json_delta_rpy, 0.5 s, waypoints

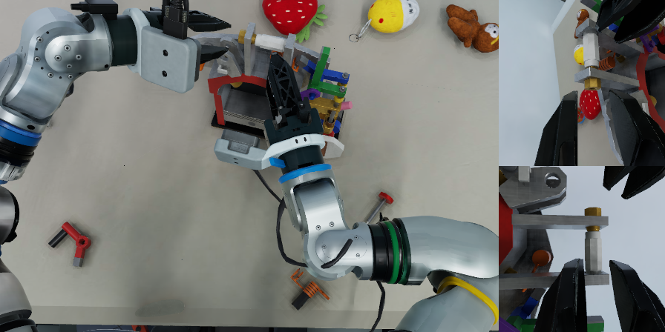R 367 -72 243, 96 24 14, -16 5 99, 22. L 391 -8 268, 38 -82 -42, -57 15 -81, 23. Camera 80 -42 663, 36 0 -93, 0 -100 0

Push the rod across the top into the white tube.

{"right": {"position": {"x": -1.9, "y": 0.7, "z": -0.2}, "rotation": {"roll": 0.1, "pitch": -0.1, "yaw": 1.2}, "grip": 0.26}, "left": {"position": {"x": 0.4, "y": 5.5, "z": -1.2}, "rotation": {"roll": 0.5, "pitch": 0.4, "yaw": 1.2}, "grip": 0.26}}
